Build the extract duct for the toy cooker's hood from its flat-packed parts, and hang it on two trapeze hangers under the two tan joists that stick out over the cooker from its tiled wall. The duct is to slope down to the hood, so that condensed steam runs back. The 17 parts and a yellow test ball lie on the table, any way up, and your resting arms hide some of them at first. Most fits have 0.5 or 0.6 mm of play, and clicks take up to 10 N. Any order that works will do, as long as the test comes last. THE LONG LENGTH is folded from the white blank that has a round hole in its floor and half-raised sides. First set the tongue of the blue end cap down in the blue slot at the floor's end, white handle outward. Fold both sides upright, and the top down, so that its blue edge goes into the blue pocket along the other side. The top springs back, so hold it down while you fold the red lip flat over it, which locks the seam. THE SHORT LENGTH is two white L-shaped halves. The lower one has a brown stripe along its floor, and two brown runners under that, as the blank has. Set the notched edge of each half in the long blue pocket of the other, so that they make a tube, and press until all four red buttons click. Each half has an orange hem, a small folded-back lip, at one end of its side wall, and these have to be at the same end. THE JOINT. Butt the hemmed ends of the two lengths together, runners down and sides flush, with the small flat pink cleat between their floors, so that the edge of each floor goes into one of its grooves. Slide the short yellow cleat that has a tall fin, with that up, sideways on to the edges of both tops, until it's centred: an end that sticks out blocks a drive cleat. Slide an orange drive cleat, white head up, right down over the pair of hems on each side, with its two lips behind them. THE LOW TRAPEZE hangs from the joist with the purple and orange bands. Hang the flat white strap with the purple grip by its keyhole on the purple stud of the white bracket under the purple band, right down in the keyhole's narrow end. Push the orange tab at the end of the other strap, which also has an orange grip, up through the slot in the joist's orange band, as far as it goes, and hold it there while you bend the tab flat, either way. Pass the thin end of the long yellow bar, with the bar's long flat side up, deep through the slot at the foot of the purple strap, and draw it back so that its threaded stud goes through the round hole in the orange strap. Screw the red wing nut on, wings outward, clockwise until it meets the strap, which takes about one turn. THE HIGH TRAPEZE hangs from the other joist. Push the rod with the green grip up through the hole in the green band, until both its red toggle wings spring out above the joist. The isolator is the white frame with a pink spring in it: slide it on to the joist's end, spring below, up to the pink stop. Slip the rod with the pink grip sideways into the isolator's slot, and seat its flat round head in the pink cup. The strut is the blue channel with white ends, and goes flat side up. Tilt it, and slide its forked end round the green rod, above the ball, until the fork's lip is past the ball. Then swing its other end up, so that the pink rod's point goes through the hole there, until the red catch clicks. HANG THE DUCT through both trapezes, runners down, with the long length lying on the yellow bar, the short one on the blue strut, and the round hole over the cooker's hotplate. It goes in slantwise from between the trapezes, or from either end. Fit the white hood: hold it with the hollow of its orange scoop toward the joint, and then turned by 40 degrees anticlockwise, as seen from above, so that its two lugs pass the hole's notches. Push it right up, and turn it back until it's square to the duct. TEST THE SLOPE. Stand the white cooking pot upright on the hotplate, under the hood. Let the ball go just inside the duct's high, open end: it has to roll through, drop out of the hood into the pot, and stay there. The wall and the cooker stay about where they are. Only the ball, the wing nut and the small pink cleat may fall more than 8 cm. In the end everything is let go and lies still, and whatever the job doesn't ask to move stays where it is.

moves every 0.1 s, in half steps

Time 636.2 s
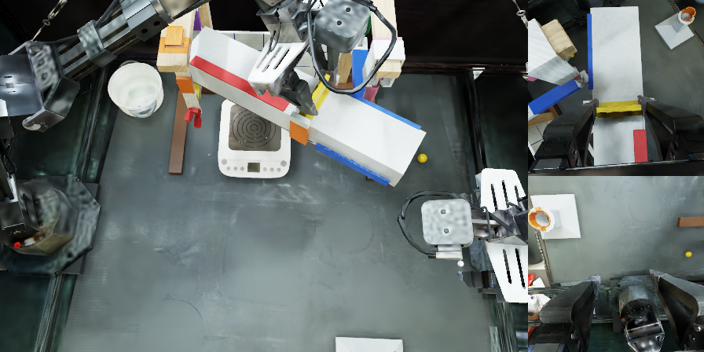C569 R565640275484599501503500600060 L521625327550581471449501414051

L474498522503486500490
L476500521503486500490
L476500521502486499490
L475500517501492502490
L473500518503496503490
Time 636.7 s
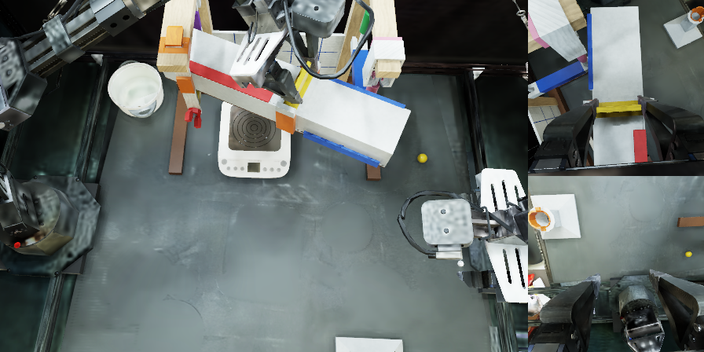C569 R565639275484599501503500600060 L515623331553581477457502410051

L472498516502498506490
L471502515504500507490
L471502515504502507490
L471502515502502506490
L472500516502502506490
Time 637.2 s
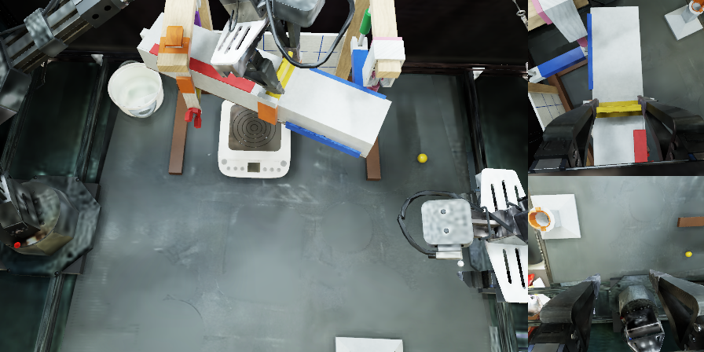C569 R565639275484599501503500600060 L508622334551583479458502409051

L472502516502500506490
L476504515502502506490
L479504513
L482506513
L491508508501502504490
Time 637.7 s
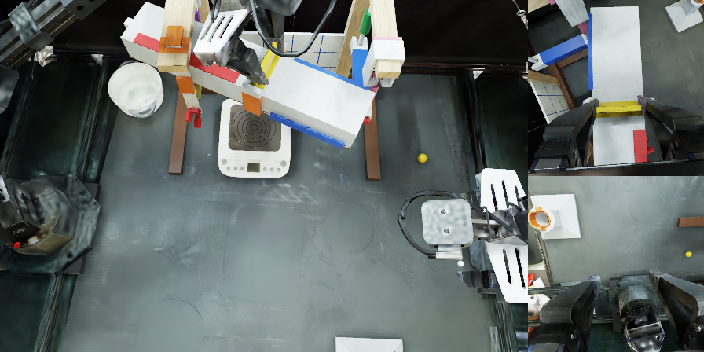C569 R565639275484599501503500600060 L503621337549585480459502409051

L492510507
L492508507
L488506508501500504490
L487506509
L492506507
